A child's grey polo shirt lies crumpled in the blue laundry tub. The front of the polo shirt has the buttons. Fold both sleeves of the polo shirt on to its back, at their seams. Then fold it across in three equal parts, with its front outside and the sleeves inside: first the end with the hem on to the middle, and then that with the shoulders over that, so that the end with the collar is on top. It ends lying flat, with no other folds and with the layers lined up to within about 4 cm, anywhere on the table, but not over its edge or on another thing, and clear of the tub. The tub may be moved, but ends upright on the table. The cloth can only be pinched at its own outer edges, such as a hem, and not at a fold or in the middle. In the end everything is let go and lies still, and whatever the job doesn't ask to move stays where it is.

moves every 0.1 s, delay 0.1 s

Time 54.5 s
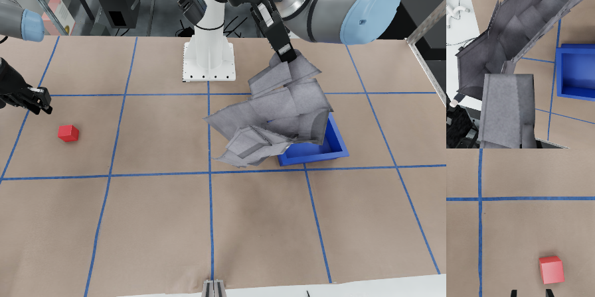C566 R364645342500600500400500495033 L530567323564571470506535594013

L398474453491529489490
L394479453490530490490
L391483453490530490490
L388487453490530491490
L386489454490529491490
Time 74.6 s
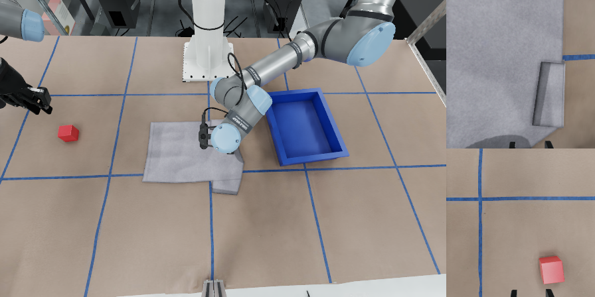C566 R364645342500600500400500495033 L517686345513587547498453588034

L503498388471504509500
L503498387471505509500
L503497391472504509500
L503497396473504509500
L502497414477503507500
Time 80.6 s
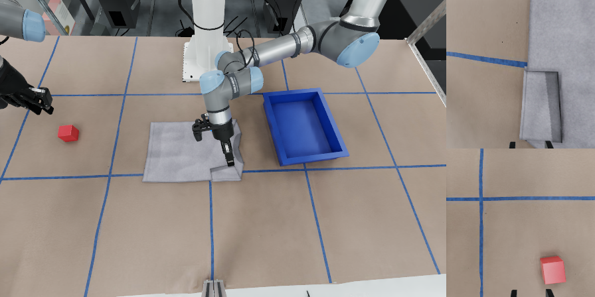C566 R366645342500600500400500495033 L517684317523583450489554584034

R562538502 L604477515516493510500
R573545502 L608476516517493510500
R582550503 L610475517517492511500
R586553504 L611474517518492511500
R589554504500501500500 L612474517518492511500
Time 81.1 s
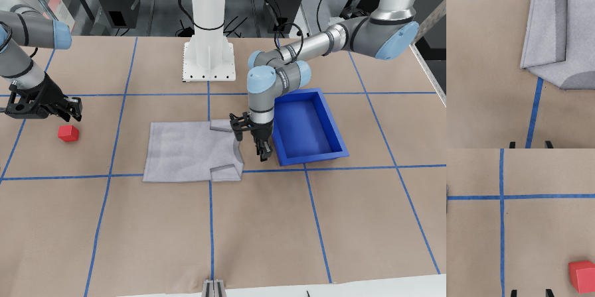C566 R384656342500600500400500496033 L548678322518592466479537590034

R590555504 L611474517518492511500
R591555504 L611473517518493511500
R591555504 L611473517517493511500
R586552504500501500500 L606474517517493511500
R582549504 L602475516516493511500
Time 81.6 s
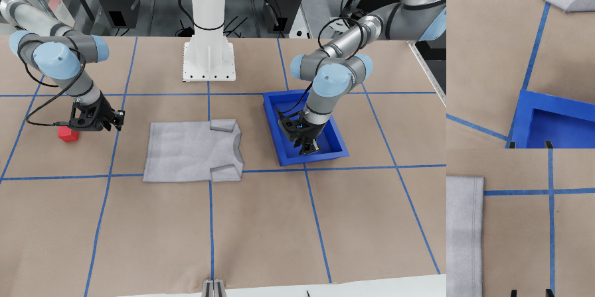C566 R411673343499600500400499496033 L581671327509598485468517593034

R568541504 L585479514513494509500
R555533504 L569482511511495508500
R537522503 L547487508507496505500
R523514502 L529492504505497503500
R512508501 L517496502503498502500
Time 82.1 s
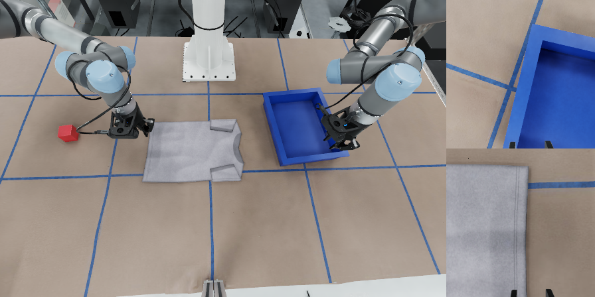C566 R430684344499600500400499497033 L605665331501600498462502593034

R506504501 L509497501
R503502501 L505498500
R502501501 L503499500
L502499500
hold
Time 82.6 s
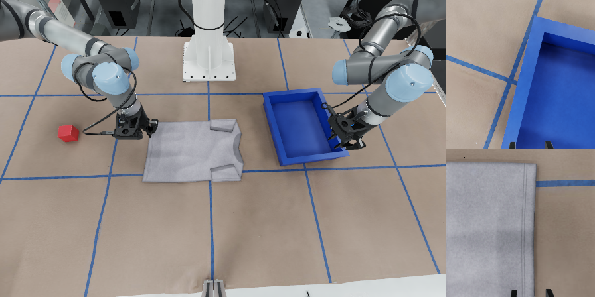C566 R432686344499600500400499497033 L608664331500600500461500592034

hold
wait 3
R500508494500501499500
R500516488
R500528482500502499500
R500538477500503500500
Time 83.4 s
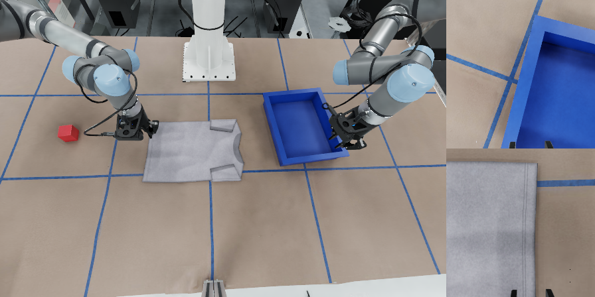C566 R432688344500600500400500497033 L608664331500600500461500592034

R499541480
R499541485
R499531491
R500521496
R500511498500500500466
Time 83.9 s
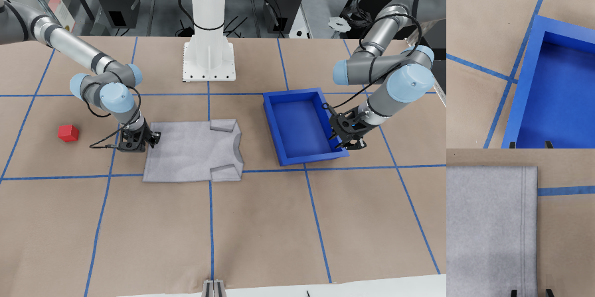C566 R432698338500600500400500500033 L608664331500600500461500592034

R500505499500500500466
R500502500500500500466
hold
R500499501500500500477
R499497501500500500485
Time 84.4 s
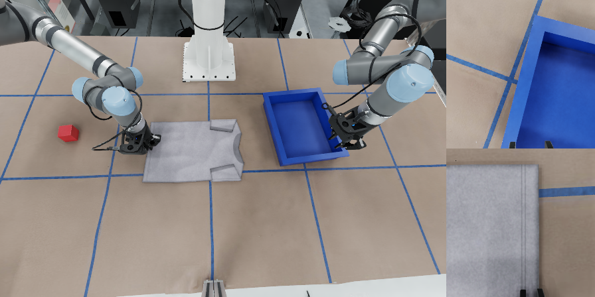C566 R432701338500600500400500500013 L608664331500600500461500592034

R498495501500500500488
R498495501500500500487
R498495500500500500487
R498495500
R498496500
R498496500
R498496499
R499497499
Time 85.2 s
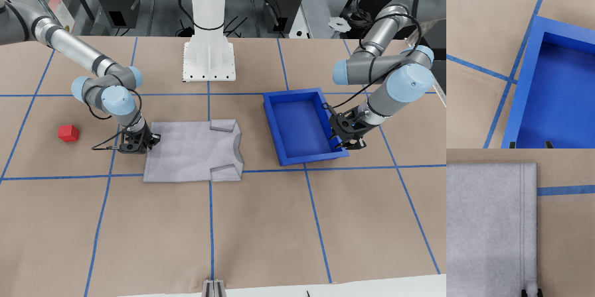C566 R432700338500600500400500500012 L608664331500600500461500592034

R499497499
hold
hold
hold
hold
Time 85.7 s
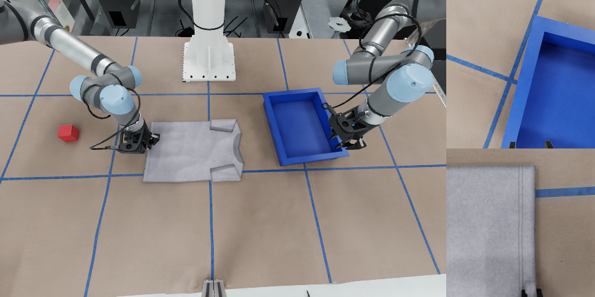C566 R431699338500600500400500500012 L608664331500600500461500592034

hold
R501492500
R502483500500500502490
R507462500500500504490
R512444500499500506490
R525430500499499507490
R536421501498499508490
R551423502498499509490
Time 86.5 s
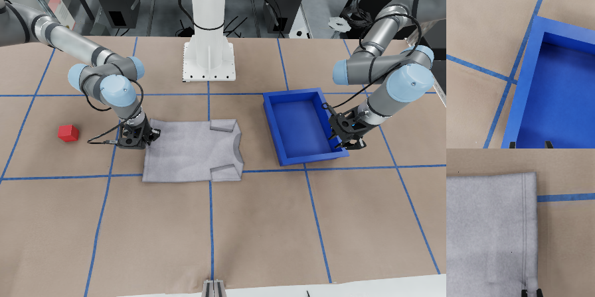C566 R434688338495600500400495500012 L608664331500600500461500592034

R563427502498499509490
R576440502499499509490
R586453504499498510490
R593471504500498510490
R597486504500498510490
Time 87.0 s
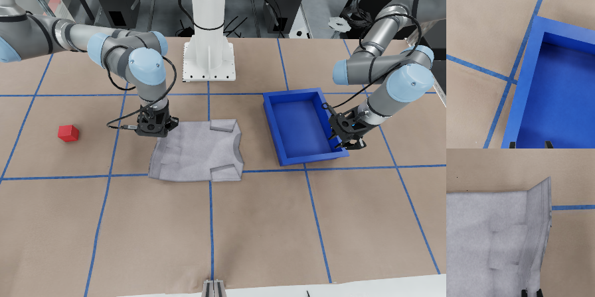C566 R453668338486599498401486499012 L608664331500600500461500592034

R598505505500498510490
R597519505500498510490
R591536505500498510490
R585549505500498510490
R573561504501499509490
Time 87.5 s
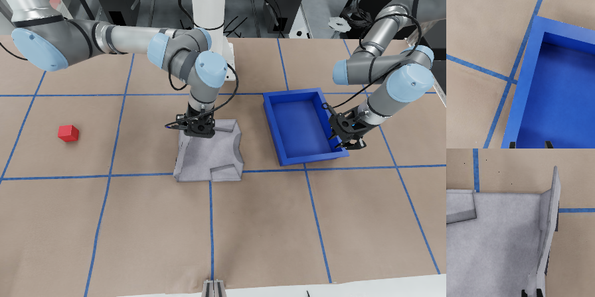C566 R482670339475597497403475497012 L608664331500600500461500592034

R562569504501499509490
R547563504501499507490
R534555503501499506490
R522538503500499504522
R514524503500500502522
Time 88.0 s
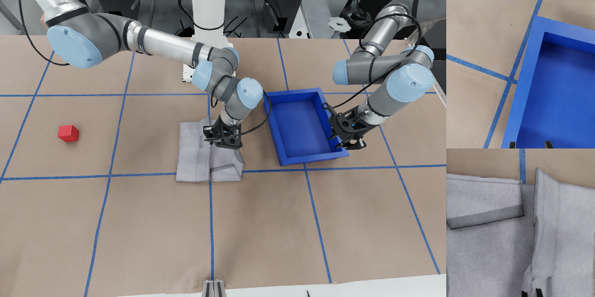C566 R499688339467594498406467496012 L608664331500600500461500592034

R507515503500500501522
R504508503500500501522
R497497502500500498516
R491486501501500495500
R472474501501500491500
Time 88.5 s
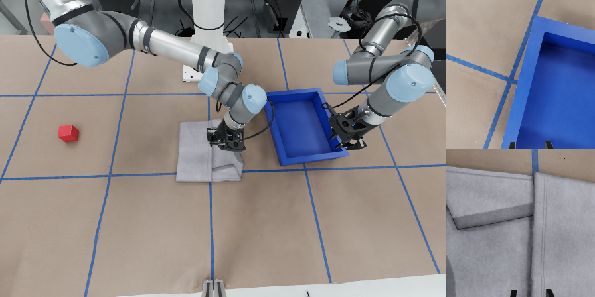C566 R501692340466594498406466496034 L608664331500600500461500592034

R452466499501500488500
R429466497501500488500
R412468496501500489500
R399472496500500491500 L491502501500496500500
R392475496500500492500 L482505502500491500500
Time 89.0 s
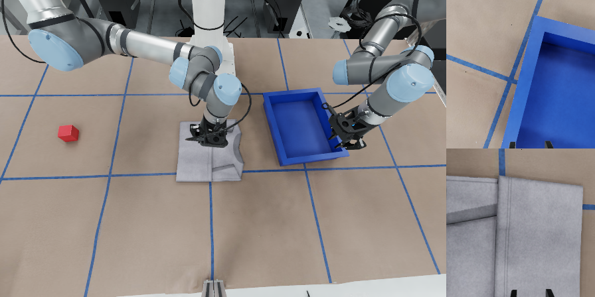C566 R486684339477597499403477495033 L608664331500600500461500592034

R388477496500500493500 L460510504500480500500
R386478496500500493500 L441515507500471500500
R386479496501500493500 L421520509500461500500
R386479497501500493500 L407523510500454500500
R386479497501500493500 L399526512500449500500
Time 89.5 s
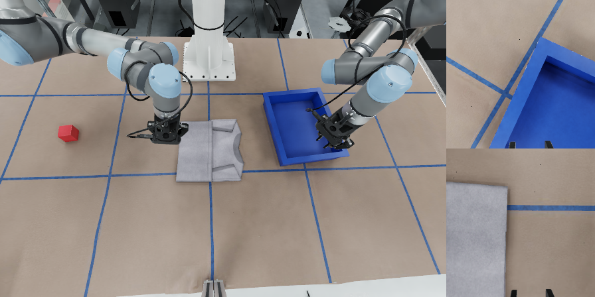C566 R453678337484599499401484495033 L595667332500600500441500581034

R386479497500500493500 L394527513500447500500
R386478497500500493500 L392528513500446500500
R386478497500500493500 L390528514500445500500
R387478497500500493500 L390528514500445500500
R387478497500500493500 L390528514500445500500
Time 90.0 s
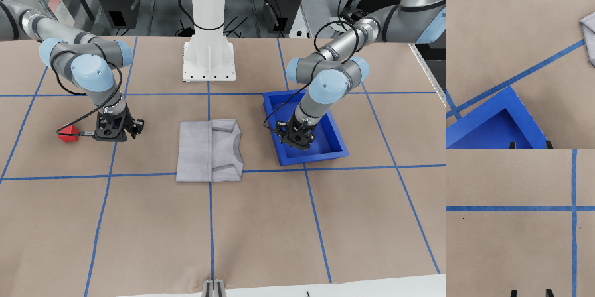C566 R419672336491600500400491495033 L564675335500600499407500538034

R391479497500500493500 L394526514500447500500
R396480497500500494500 L398525513501449500500
R413483498500500495500 L415521511501458500500
R429486499500500496500 L431517510501466500500
R452490500500500497500 L453512507500477500500
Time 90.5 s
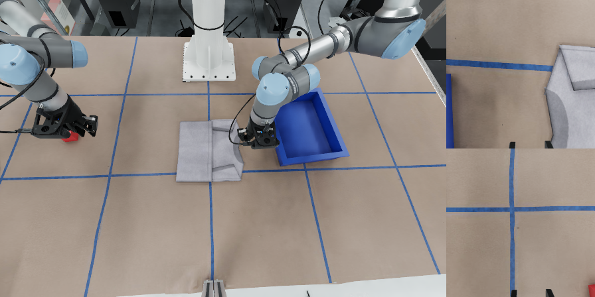C566 R387666334498600500400498495033 L534682338500600500401500485034

R471494500 L471508505500486500500
R484496501 L483505504500493500500
R492497501 L491503503500497500500
R496498501 L495502502
R498498501 L497501502
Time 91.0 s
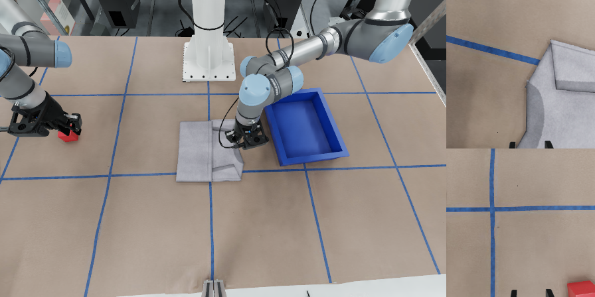C566 R378664334500600500400500495033 L525685339501600500405500470034

L498501501
hold
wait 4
L501508495
L502516491
L502529486
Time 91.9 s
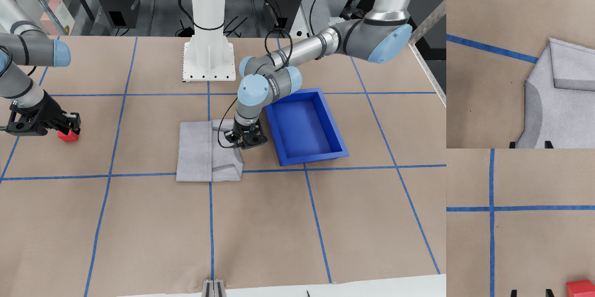C566 R377664334500600500400500495033 L524685339501600500405500470034

L502538482
L502541485
L502541489
L501531494
L501521497
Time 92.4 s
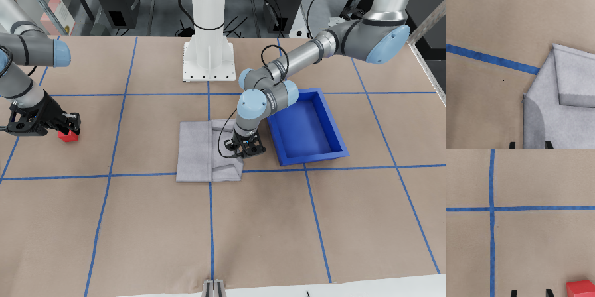C566 R377664334500600500400500495033 L525696335501600500405500470034

L500511498500500500466
L500505499500500500466
L500502500500500500466
hold
L500498500500500500480
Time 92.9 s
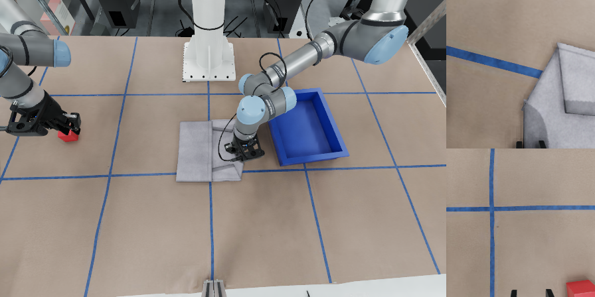C566 R377664334500600500400500495033 L525700334501600500405500470016

L500498500500500500488
L500498500500500500488
L500498500500500500488
L500498500
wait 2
L499489500498500498490
L498480500496501497490
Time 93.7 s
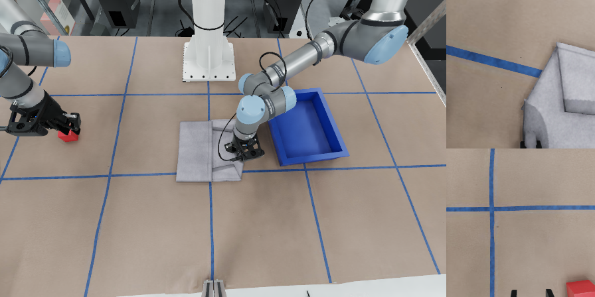C566 R377664334500600500400500495033 L525700335501600500405501470012

L491459500491502492490
L484441500487504489490
L466430501484508486490
L451424501483511485490
L433431501485516485490
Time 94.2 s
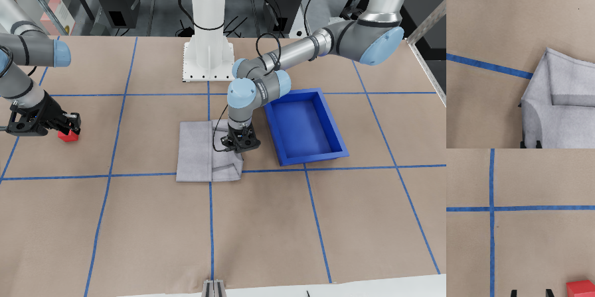C566 R377664334500600500400500495033 L521687334509599490404506473012

L420440501487519485490
L409460501491522486490
L401477500495523486490
L400502500501524487490
L400520500505523487490
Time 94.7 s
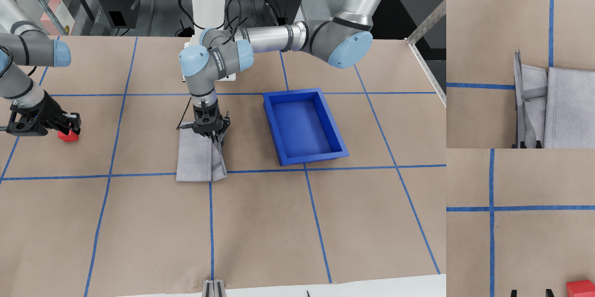C566 R377664334500600500400500495033 L497671334520595475402518491012

L410540501510521487490
L420555501514519488490
L440556501514514489490
L456553502513510491490
L473538502509507494522
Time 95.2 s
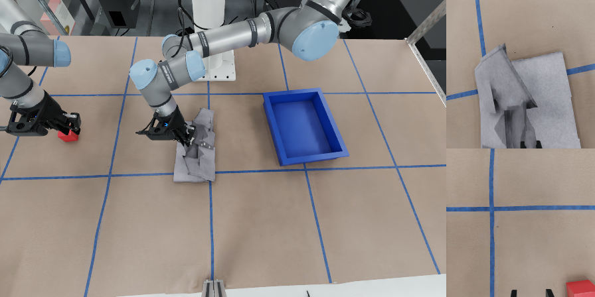C566 R377664334500600500400500495033 L472683333528594480406531513012

L484524502506504496522
L492514502503502498522
L496509503502501499522
L503500505502501502514
L508492509503501504500
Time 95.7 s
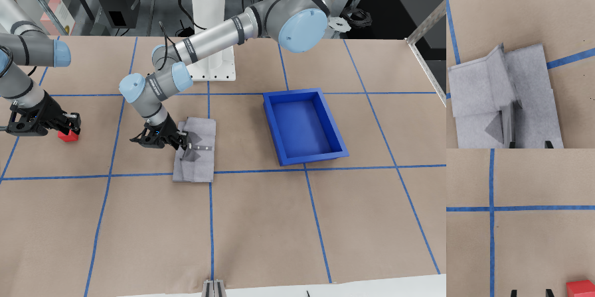C566 R377664334500600500400500495033 L467690334531594484408534519034

L519477516505501509500
L531465521507500513500
L539447524508500516500
L543433528509500519500
L544427528509500519500
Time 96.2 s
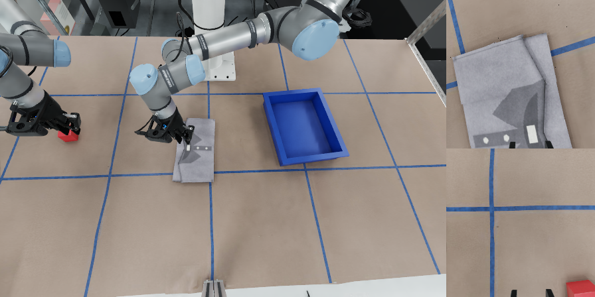C566 R377664334500600500400500495033 L471682339521597490405523522034

L543425528509501518500
L536436523508501515500
L530447519506500512500
L521465513504500508500
L514479508502500505500
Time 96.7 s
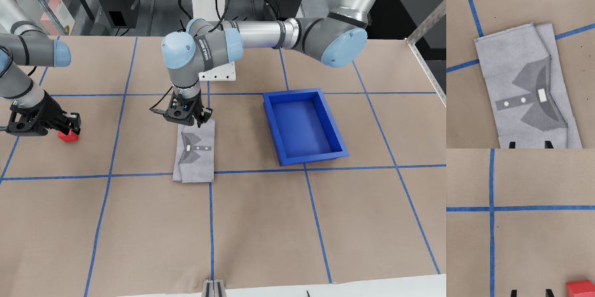C566 R377664334500600500400500495033 L482662346503600498403504524034

L509489504
L506495501
L504498500
L504499499
L503500499
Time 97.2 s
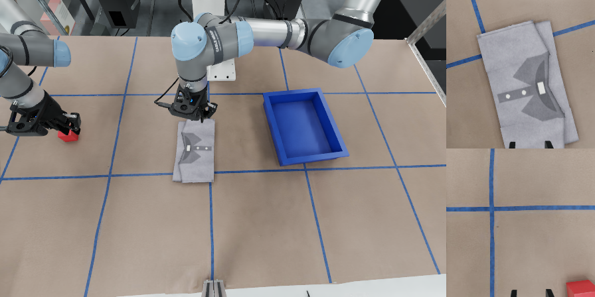C566 R377664334500600500400500495033 L484658348500600500403500524034

L502500499
hold
hold
hold
hold
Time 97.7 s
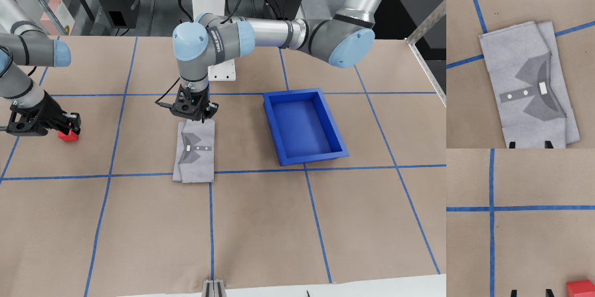C566 R377664334500600500400500495033 L485658348500600500403500524034

hold
hold
hold
hold
hold
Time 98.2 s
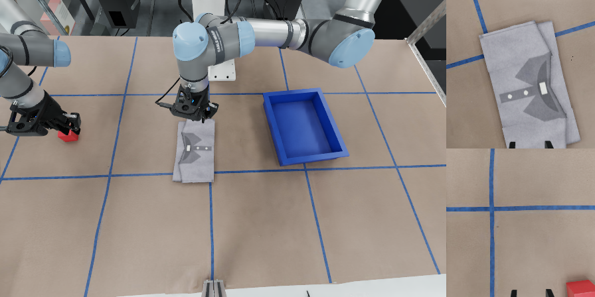C566 R377664334500600500400500495033 L485658348500600499403500524034

hold
hold
hold
hold
hold
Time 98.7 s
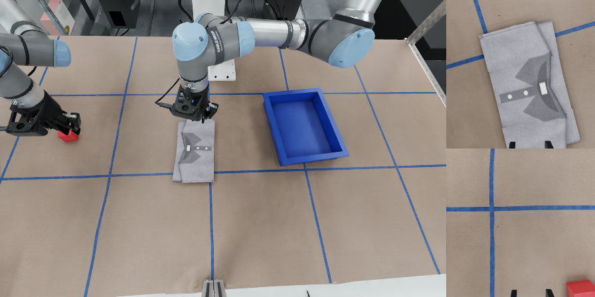C566 R377664334500600500400500495033 L485658348500600499403500524034

done
